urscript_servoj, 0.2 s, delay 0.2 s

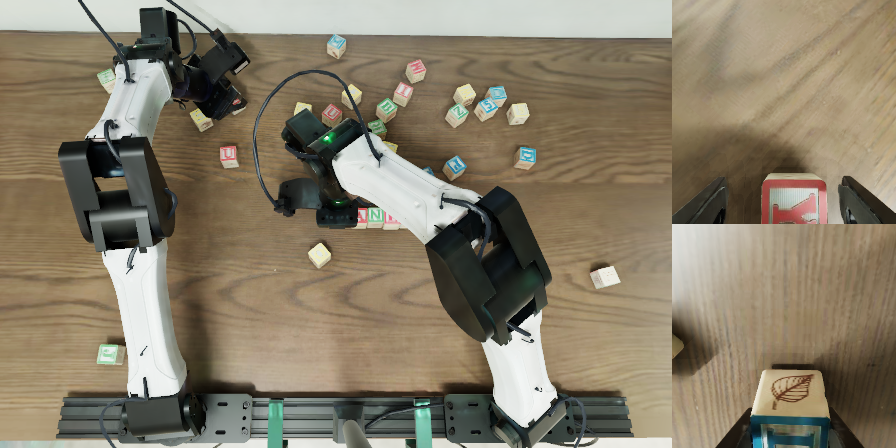R joints 38 129 99 -59 0 -52, 339 21 35, 1 0 -100, 100 1 1, 30. L joints 5 149 127 -44 30 50, 590 222 36, 39 -46 -80, -77 -63 -1, 53. Camera 62 34 787, 32 -2 -95, 0 -100 2
servoj([0.6683, 2.2452, 1.7341, -1.0358, -0.0005, -0.9034]) # right
rq_move(180) # right
servoj([0.0910, 2.6059, 2.2112, -0.7698, 0.5240, 0.8707]) # left
rq_move(120) # left

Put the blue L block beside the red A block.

servoj([0.6455, 2.2303, 1.6921, -1.0285, -0.0100, -0.9251]) # right
rq_move(207) # right
servoj([0.0888, 2.6131, 2.2026, -0.7816, 0.5134, 0.8734]) # left
rq_move(118) # left
